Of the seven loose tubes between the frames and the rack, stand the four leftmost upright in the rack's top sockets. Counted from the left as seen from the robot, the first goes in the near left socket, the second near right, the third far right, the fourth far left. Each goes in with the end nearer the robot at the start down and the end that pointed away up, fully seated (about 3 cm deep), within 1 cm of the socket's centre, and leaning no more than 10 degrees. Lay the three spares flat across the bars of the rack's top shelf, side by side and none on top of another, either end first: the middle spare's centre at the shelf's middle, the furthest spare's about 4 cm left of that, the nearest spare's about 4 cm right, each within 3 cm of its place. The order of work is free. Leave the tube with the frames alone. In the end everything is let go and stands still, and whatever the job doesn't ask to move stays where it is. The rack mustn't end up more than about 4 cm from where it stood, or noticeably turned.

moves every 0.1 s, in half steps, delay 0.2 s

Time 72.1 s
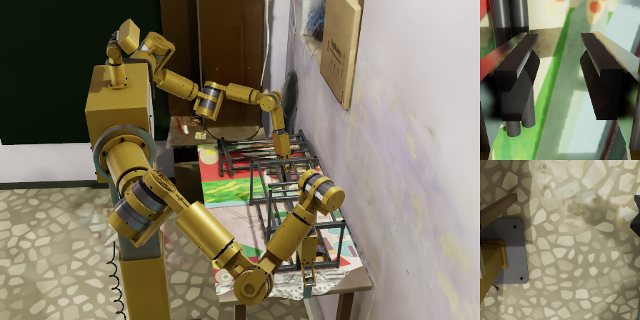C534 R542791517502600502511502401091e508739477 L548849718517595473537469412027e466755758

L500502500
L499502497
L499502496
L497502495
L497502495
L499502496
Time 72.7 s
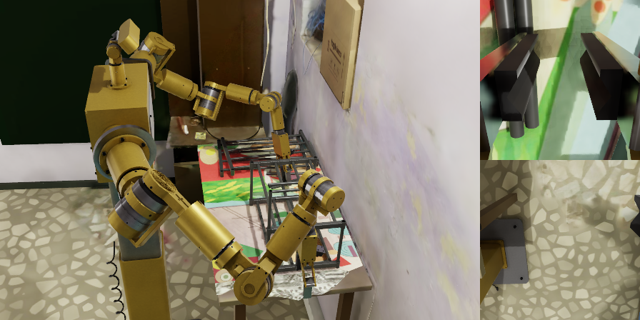C534 R542791517502600502511502401091e508739477 L548849718517595473537468413027e465755758

L501502498
L500504500
hold
L499504502
L498504499
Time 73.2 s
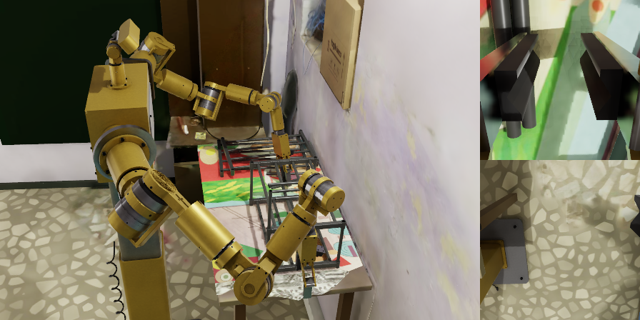C534 R542791517502600502511502401091e508739477 L548849717517595473537468413027e465755758

L498506499
L500500500
L500500500
L500500500
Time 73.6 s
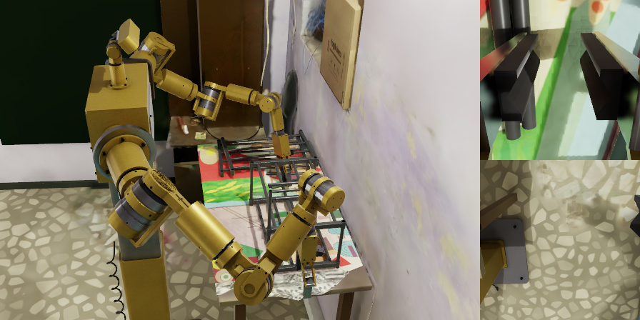C534 R542791517502600502511502401091e508739477 L548849717518595473537468413027e465755758

hold
hold
L499500508
L499498516
L498498512
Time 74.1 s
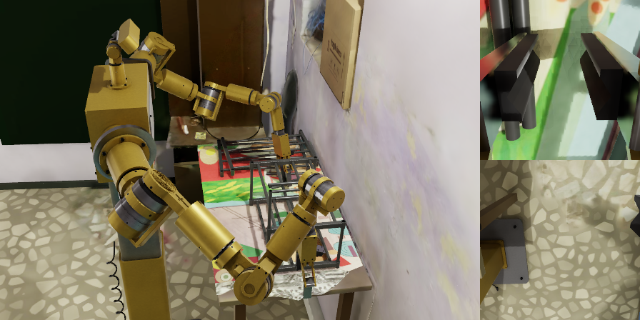C534 R542791517502600502511502401091e508739477 L548849717518595473537468413027e465755758

L496502511
L494504513
L494506513
L494504513
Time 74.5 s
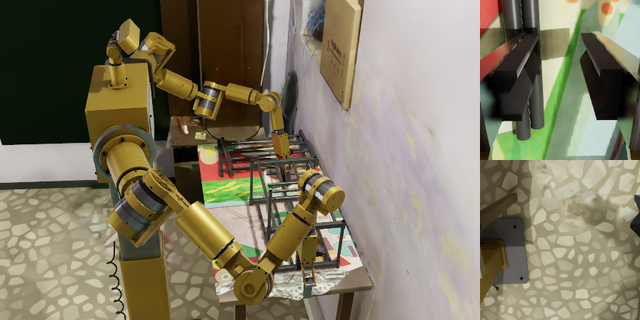C534 R542791517502600502511502401091e508739477 L547850720518595473536468412027e465755759

L492502512
L494502513
L494502511
L494502511
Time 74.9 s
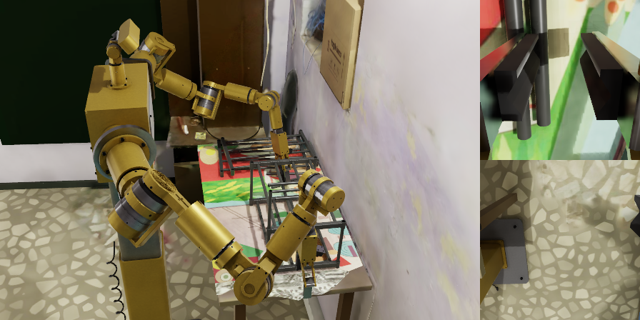C534 R542791517502600502511502401091e508739477 L547849721518594472536467413027e464755760

L496504505507500504500
L501504498511500506500
L504502493511500504500
L503502492511500504500
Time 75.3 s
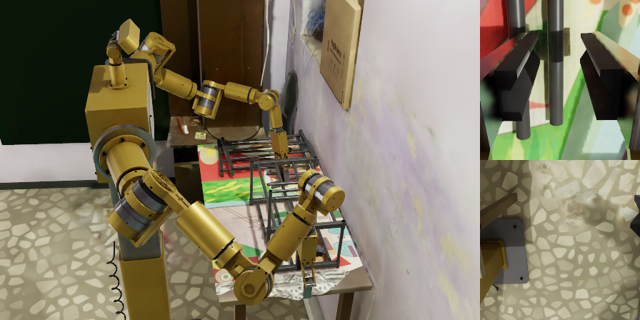C534 R542791517502600502511502401091e508739477 L546850723516596476538472412027e465755760

L501502492509502503500
L502502494508502503500
L501504496507500504500
L501504496509500505500
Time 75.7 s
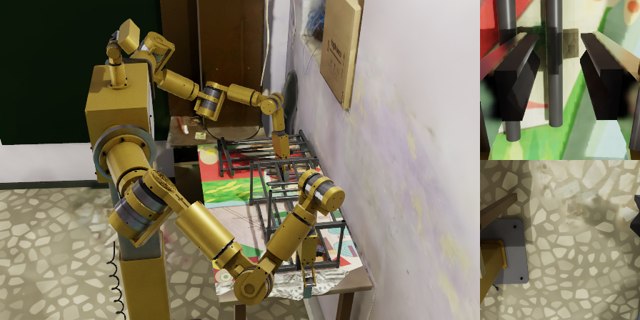C534 R542791517502600502511502401091e508739477 L546851723513598484538481410027e469753754

L502502494509500503500
L501504496509500503500
L501504496508502503500
L502502494508502503500
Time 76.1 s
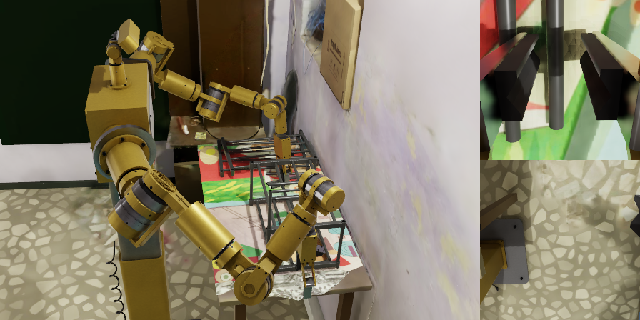C534 R542791517502600502511502401091e508739477 L546852723510599490539487409027e471752749

L501504496509500503500
L501504496509500503500
L501504496507500504500
L501502496507500504500
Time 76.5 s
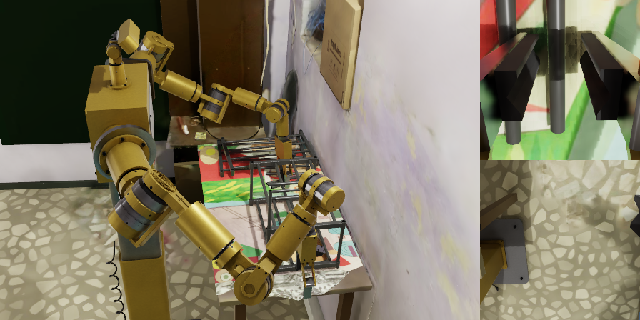C534 R542791517502600502511502401091e508739477 L546853722508600497539494408027e474750743

L503500497
L501500496
hold
hold
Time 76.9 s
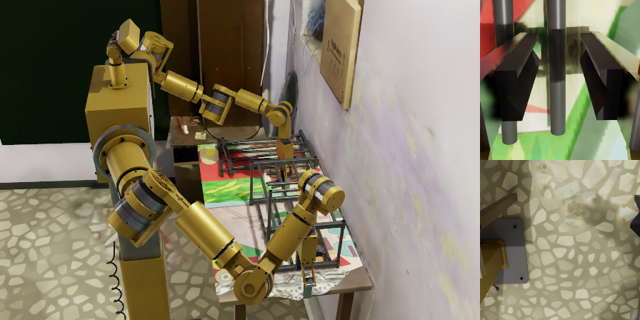C534 R542791517502600502511502401091e508739477 L546854723505600500539498408027e476749739

L500500500500500500473
L501500498500500500473
L500500500500500500484
L500500500500500500491
